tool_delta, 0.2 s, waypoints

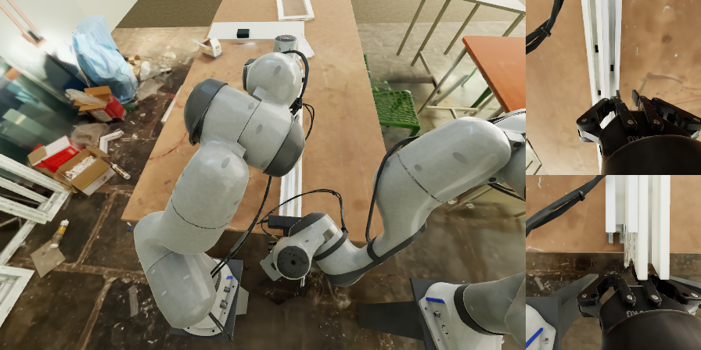R 54 818 200, 4 94 33, 99 0 -10, 33. L 57 699 717, 0 100 0, -99 0 10, 32. Camera 838, -4 85 52, 100 4 0

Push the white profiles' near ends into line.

R507499504500500500499 L511521490499500500541
